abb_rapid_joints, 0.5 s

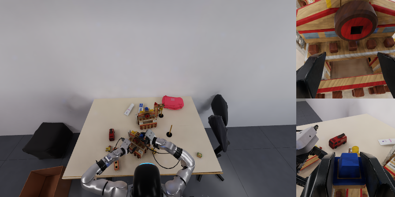R joints -79 -56 44 -16 84 33 4, 321 48 237, 43 88 -22, 90 -43 5, 31. L joints -44 83 -41 -27 -83 23 5, 306 112 113, 67 -55 -50, -63 -78 1, 66. Camera -61 -8 1004, 70 1 -72, 2 -100 1
T_ROB_R: MoveAbsJ [-79.2,-56.3,44.2,-15.8,84.3,33.1,3.5], vmax, fine, tool0;
T_ROB_R: g_MoveTo 31.0;
T_ROB_L: MoveAbsJ [-43.5,83.1,-40.5,-27.2,-83.5,22.8,5.1], vmax, fine, tool0;
T_ROB_L: g_MoveTo 65.9;

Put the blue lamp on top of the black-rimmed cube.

T_ROB_R: MoveAbsJ [-88.3,-41.4,48.5,0.9,83.9,36.4,-4.8], vmax, fine, tool0;
T_ROB_R: g_MoveTo 0.0;
T_ROB_L: MoveAbsJ [-42.5,83.7,-40.4,-26.2,-82.8,21.7,6.7], vmax, fine, tool0;
T_ROB_L: g_MoveTo 67.3;
